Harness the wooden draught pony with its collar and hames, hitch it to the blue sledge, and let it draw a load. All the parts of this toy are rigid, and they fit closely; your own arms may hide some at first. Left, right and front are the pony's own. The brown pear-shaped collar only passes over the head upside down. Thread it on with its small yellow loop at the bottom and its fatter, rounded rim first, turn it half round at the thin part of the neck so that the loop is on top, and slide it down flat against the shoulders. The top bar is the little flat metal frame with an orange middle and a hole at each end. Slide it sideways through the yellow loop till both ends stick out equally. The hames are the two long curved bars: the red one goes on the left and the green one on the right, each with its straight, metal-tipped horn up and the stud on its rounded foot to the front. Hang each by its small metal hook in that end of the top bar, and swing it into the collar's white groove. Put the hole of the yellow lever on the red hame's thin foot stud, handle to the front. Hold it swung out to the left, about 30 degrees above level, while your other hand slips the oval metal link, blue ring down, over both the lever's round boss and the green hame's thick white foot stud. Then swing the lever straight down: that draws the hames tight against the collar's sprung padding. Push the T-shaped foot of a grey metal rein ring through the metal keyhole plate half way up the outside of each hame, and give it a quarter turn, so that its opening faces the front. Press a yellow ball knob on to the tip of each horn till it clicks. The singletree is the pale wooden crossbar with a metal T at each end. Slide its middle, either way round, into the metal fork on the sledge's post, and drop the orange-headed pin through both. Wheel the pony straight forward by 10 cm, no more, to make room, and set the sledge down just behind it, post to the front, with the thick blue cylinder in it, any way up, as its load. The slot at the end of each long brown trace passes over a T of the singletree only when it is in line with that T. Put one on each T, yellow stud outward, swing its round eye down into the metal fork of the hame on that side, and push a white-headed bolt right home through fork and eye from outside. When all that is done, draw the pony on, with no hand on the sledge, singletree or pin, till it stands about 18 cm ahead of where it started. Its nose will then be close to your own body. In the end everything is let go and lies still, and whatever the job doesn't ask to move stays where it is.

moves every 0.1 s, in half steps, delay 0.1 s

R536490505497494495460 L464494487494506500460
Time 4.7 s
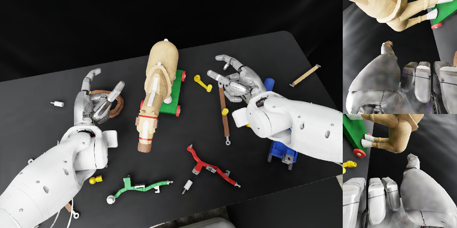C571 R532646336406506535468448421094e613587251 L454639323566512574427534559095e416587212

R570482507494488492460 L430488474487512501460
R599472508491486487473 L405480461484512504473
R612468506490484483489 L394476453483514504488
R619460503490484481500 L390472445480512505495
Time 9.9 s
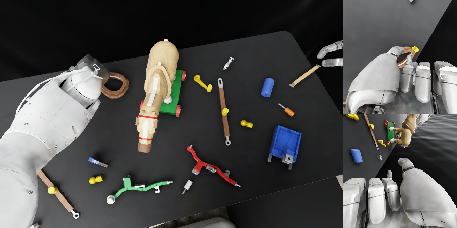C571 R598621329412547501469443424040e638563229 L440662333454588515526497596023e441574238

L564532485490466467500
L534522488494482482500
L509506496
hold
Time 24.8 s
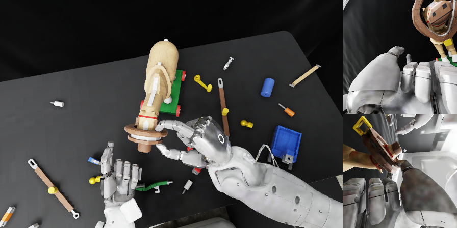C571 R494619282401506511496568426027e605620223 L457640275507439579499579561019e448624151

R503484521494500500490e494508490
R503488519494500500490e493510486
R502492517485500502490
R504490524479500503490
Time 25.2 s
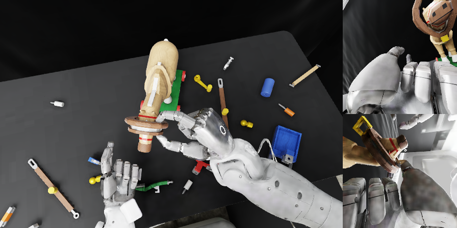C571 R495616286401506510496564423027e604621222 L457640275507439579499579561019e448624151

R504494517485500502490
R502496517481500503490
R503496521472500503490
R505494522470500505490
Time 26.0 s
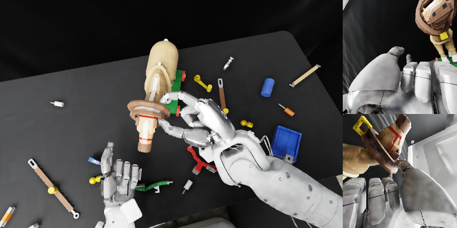C571 R496616295400504508493529405027e605620223 L457640275507439579499579561019e448624151

R501506513470500505490
R501512513470500503490
R503514513472500503490
R503512511481500503490
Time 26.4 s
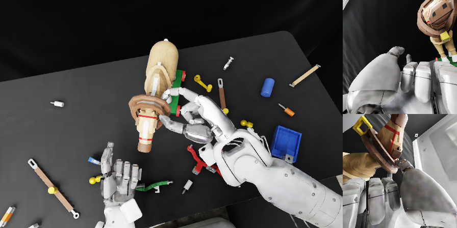C571 R496618298400502507493506400027e605621223 L457640275507439579499579561019e448624151

R501510511485500502490
R501510513485500500490
R501508513487500501490
R501506513489502503490
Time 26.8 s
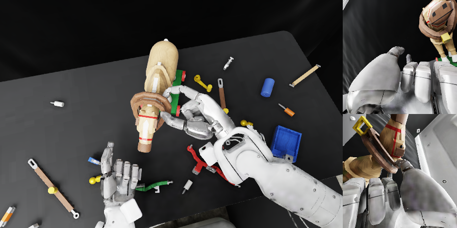C571 R497621300400502507493495400027e604621223 L457640275507439579499579561019e448624151

R501506511489502501490
R502506509489500501490
R502506509491500502490
R500506508493500502490
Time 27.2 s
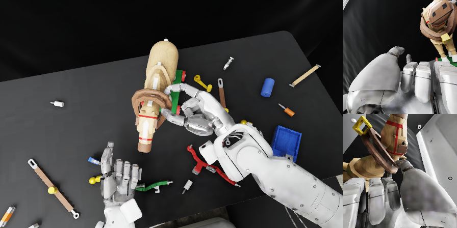C571 R497623302400500508492487401027e604621223 L457640275507439579499579561019e448624151

R500506506493500502490
R500504506493500502490
R500504506494500500490
R500504506496502501490
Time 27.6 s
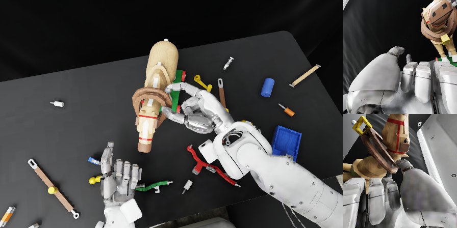C571 R497624303400499508492482402027e603622223 L457640275507439579499579561019e448624151

R501504504495502503490
R502506500498504510490
R502506499500508516490e489510487
R501506496501510519490
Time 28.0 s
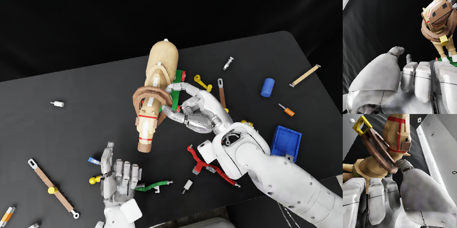C571 R498625304401494511491480403027e602623222 L457640275507439579499579561019e448624151

R500504498502506509490
R500504498499506510490
R500506498502510517490
R499508496502512517490
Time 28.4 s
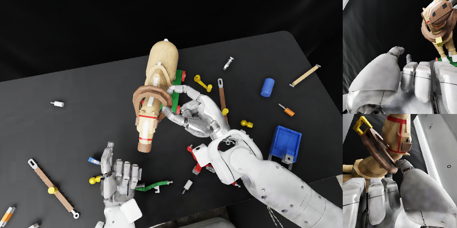C571 R498626303403484516487480403027e599625219 L457640275507439579499579561019e448624151

R501504496499506510490
hold
hold
hold
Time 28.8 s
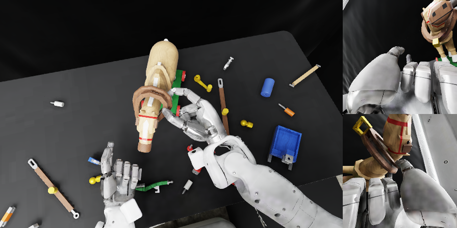C571 R498627302405478520485479403027e596627216 L457640275507439579499579561019e448624151

L532514506498508493530
L565528512495514486530
L586532520498518485513
L597534524502520484500
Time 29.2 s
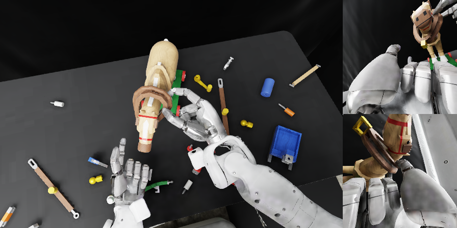C571 R498627302405478520485479403027e596627216 L467645277509440580508580559047e450625154

L583516529515518491500
L566496531525514500500
L532494519516508502500
L507496506
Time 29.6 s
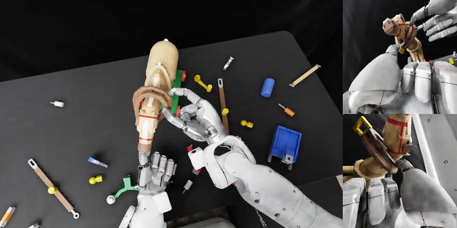C571 R498627302405478520485479403027e596627216 L483648283515432572519573565047e456629162

hold
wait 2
L497496505500500500494
L492494508500498498494
L491494510
